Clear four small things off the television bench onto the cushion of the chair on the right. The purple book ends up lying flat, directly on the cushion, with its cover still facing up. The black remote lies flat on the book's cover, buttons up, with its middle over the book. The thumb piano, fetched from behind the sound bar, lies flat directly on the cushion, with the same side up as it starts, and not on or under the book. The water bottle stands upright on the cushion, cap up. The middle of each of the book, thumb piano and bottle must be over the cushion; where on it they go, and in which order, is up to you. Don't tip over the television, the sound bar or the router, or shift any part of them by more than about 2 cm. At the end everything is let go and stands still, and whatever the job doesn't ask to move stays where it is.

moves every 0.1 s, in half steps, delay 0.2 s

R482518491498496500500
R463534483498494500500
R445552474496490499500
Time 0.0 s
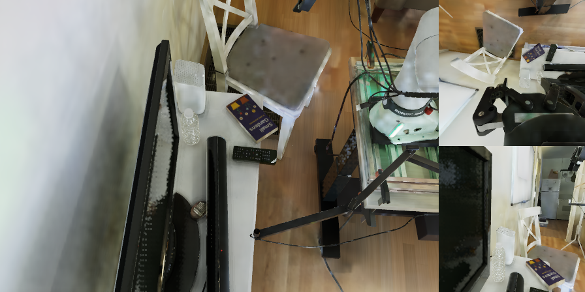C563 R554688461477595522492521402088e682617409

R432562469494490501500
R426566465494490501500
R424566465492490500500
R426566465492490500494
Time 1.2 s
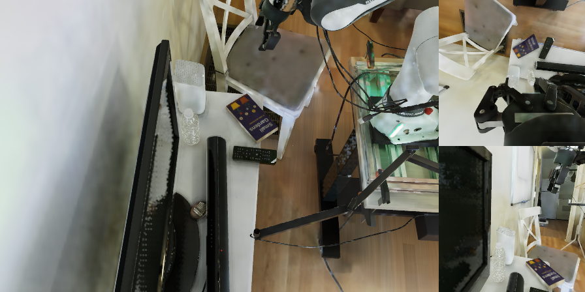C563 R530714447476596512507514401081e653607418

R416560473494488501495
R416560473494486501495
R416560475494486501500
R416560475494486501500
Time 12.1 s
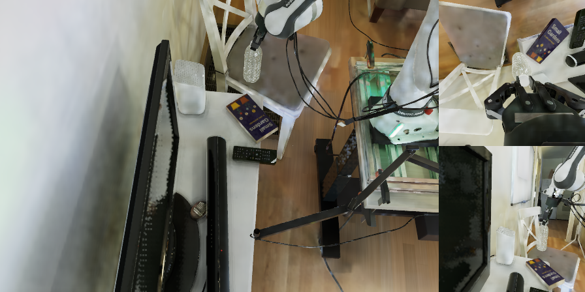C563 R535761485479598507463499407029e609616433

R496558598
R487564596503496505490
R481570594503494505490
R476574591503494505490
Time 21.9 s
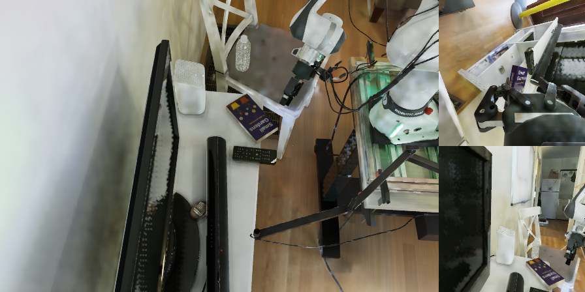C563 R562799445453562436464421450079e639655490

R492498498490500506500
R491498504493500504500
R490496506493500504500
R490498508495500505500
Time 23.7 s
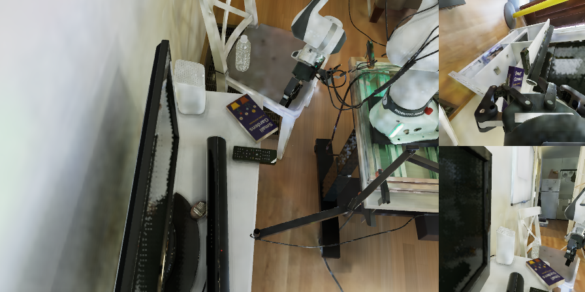C563 R561799444450554432469416456079e642660492

R491564502457504531500
R487568501456504535500
R482566500458506537500
R478564499458506537500
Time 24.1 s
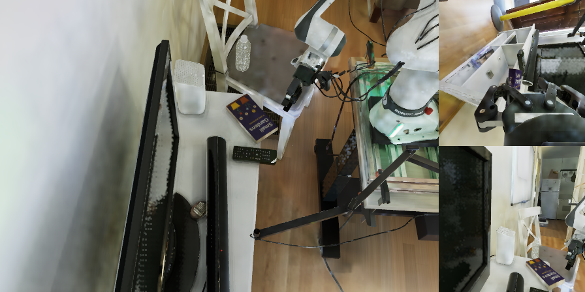C563 R563804444447535423478406473079e644672496

R471558493463506534500
R468552488470504530500
R461540476482504522500e472602489
R454528468490504514500e461564490
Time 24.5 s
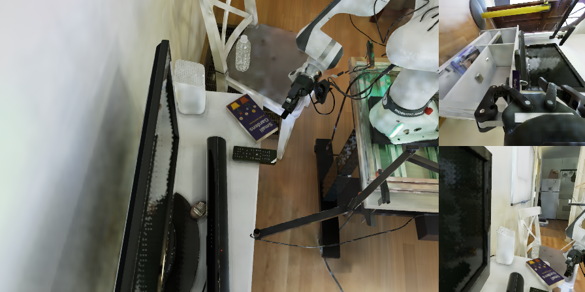C563 R562811442443510419492401494079e647693497

R454516460498502510500
R450506459
R450500461
R449500465503504503500e447496499
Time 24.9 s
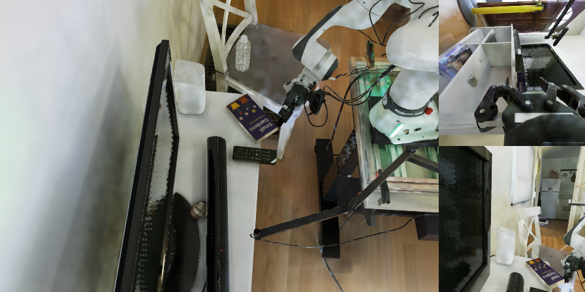C563 R558815437442500419498400501079e645705496

R458502477504506501500e457494500
R468506486506506501500
R479508493506506499460
R485508501506506499460
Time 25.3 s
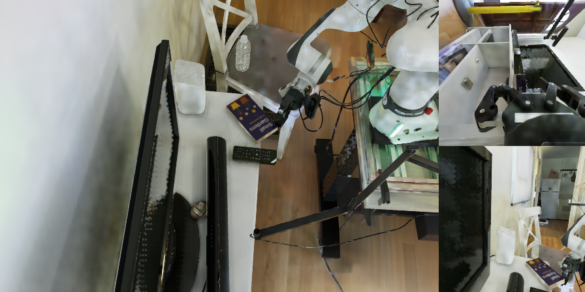C563 R554814432443498418499400503079e640705496

R486508505506508499460
R486508505506506499460
R489506501506504499460
R495502497504502499460
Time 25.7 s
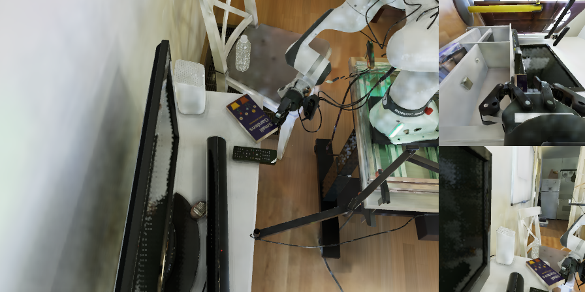C563 R552814432442498418500400502051e639705496

R499500496502500499464
R501496496500500500473
R505496497500498500474
R504496499500498500474
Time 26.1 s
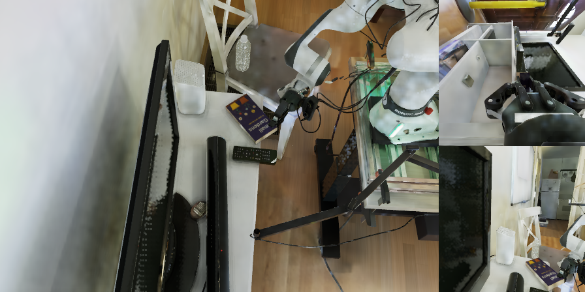C563 R551815432440500420499400500027e638705496

R504496499
R504496499
R502496499
hold
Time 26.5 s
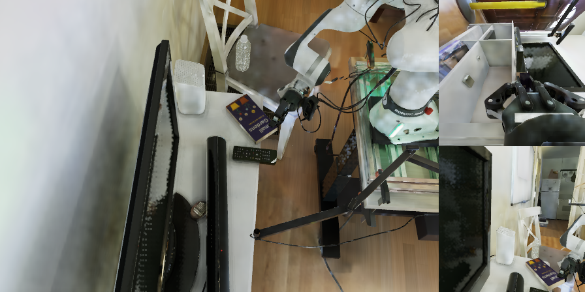C563 R551815432441501419499400500027e637705496

R500484500
R498472500
R498456501
R497442503
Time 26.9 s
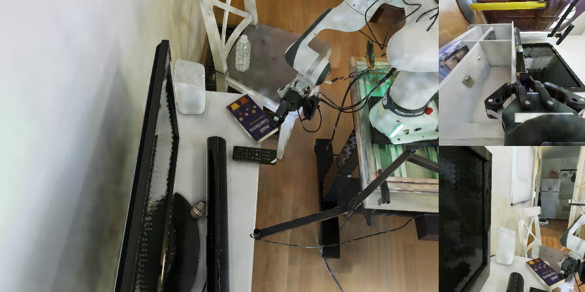C563 R552815432441501419499400500027e637704496

R495450505e499454506
R493462504e499464504
R493476504
R494486501
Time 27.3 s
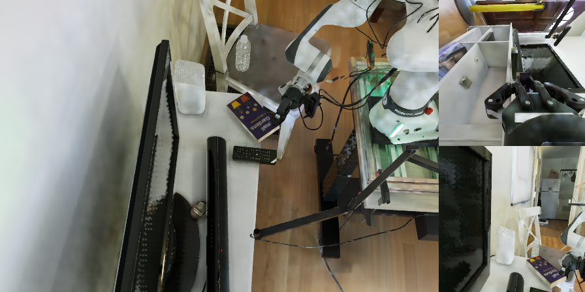C563 R552809431442501419499400500027e637699497

R494490501
R494494501
R493494502
R493496502
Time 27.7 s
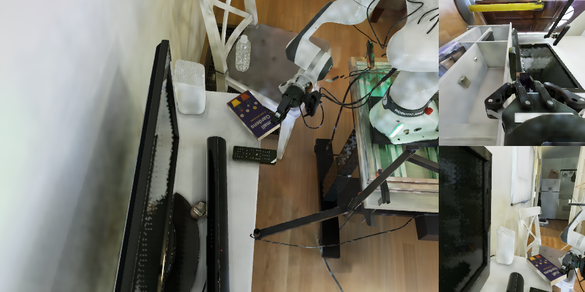C563 R552808431442501419499400500027e637697497

R495496503
R495496503
R495496503
R498496501
hold
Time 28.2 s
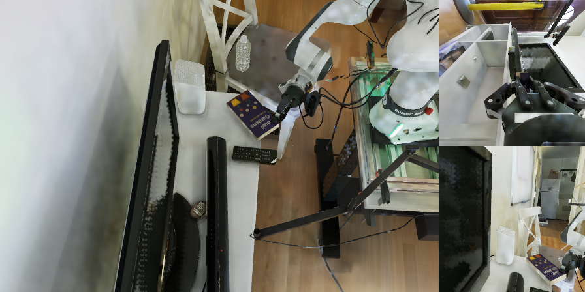C563 R552807431441501419499400500027e637697497

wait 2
R510498527
R522496553
R533492576
R543492591
R551492593
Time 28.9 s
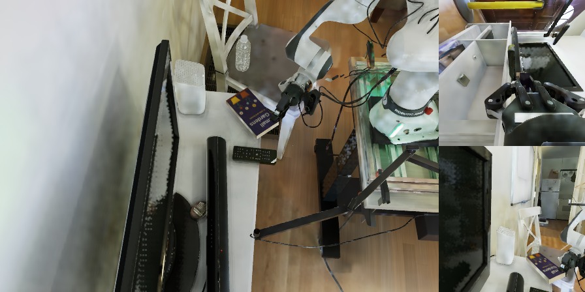C563 R552807435440500420500400500027e638696497

R554494590
R555496586499494498490
R554498581497492497490
R554500581497492497490e504498501
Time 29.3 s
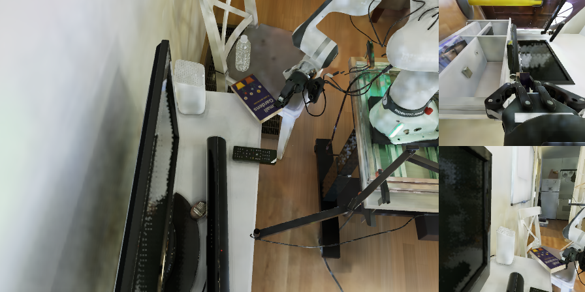C563 R556805449438500421501400499027e641693497

R554502581497492497490e502502500
R554504581499492496490
R554506581499490496490
R555508579497490495490
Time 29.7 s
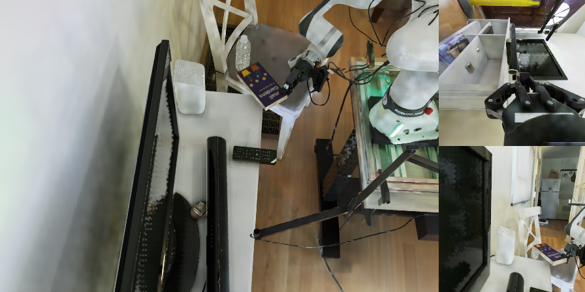C563 R562803462438499422502400500027e643692497

R554512581497490495490
R556520582497492495490
R554530581497492495490
R553540579499500489490
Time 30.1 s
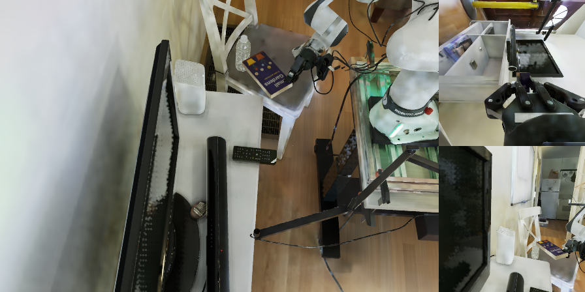C563 R568802475438500421502400499027e644692497

R553550577499506485490
R552558575501514480490
R552560575502518476490
R548564574504524474490e515516498
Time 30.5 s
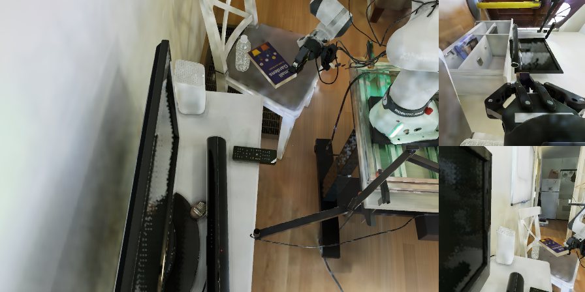C563 R573805488437504423498400497027e646694497

R541570576507528473490e511512499
R537576575507528471490
R536578573508526469490
R536578573508526469490
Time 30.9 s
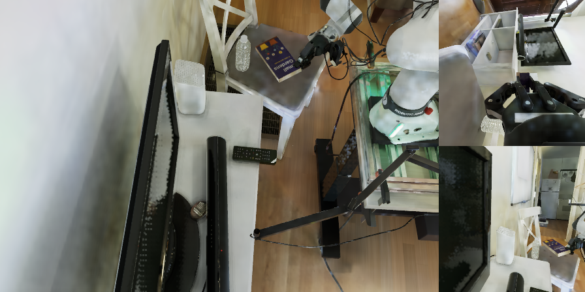C563 R580811499429513431488401494027e649695497

R536578573508528469490
R538580571507528471490
R539582569507528471490
R533580558506526475490
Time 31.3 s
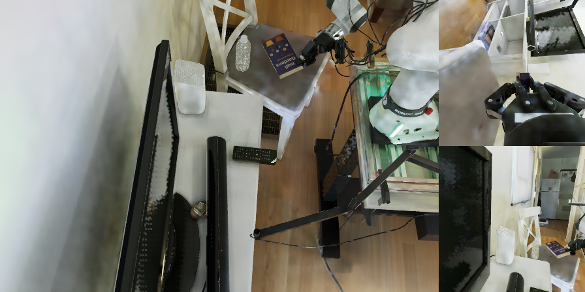C563 R585820510423525442475404491027e650696497

R528580546504522476490
R519576531500516484490
R516572520499510487490
R511570515498506491490
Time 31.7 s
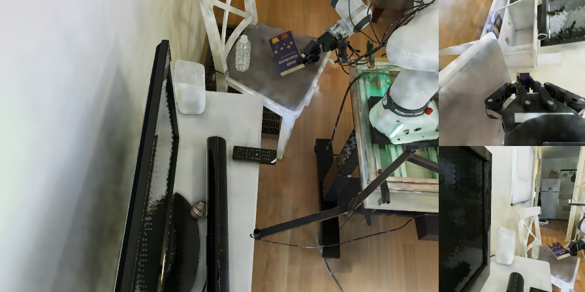C563 R589827518420536452464407490027e651697497

R510572511498504493490
R510572509498502493490
R509572506498502493490
R508558502498500493490
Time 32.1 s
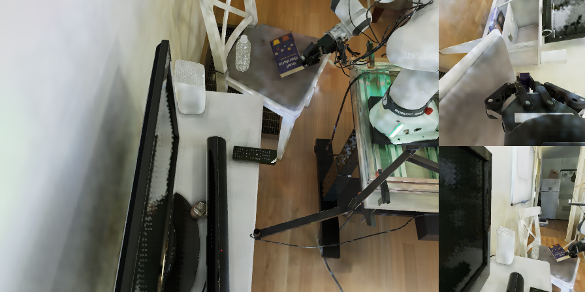C563 R589833520419537454462408491027e651701496

R508546500498500493490
R508534500498498493516
R508528500496498493516
R508524500496498493516
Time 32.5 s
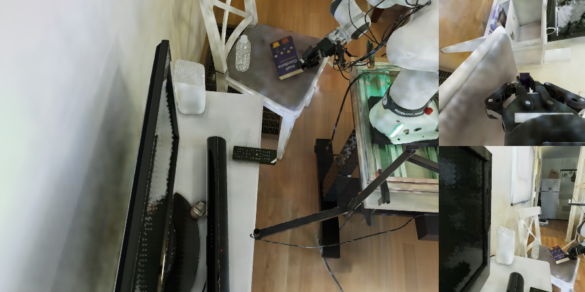C563 R589838521419538455462408491027e651707495

R509524496495498495509
R510524492495498495500
R508520492
R506512491
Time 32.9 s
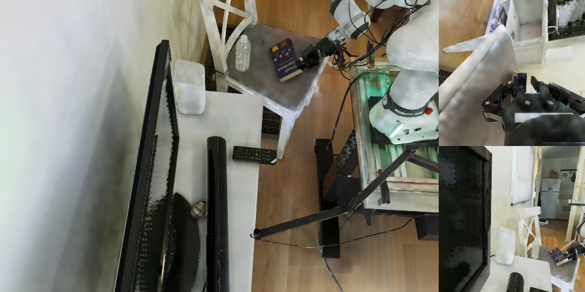C563 R589839522419539456461408492043e651708495

R505504495
R502498499
R502496500
R502496500
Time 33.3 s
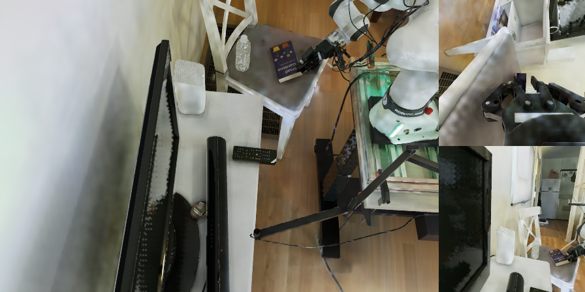C563 R590842521420539454460409493043e650710494

R499502498513496491512
R495508495525494481512
R496512493535490474524
R495506488543486469514e445386523
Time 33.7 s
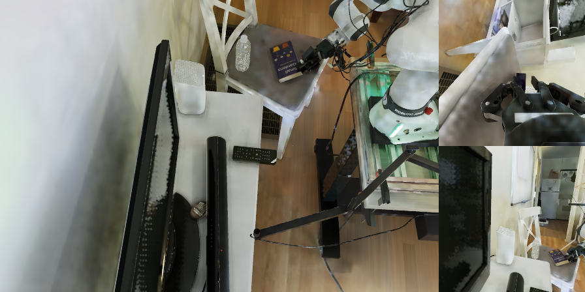C563 R590842521421541454459409491049e649709494

R508496494535490476515e456402518
R525490500527494482506
R543482509517498488500
R554478515512502495500
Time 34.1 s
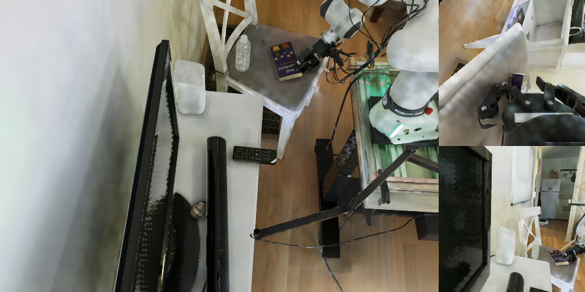C563 R589846521429556457449418475069e644702496

R546450513509504498500
R532424506506504499500
R514394495506504501500
R503374488
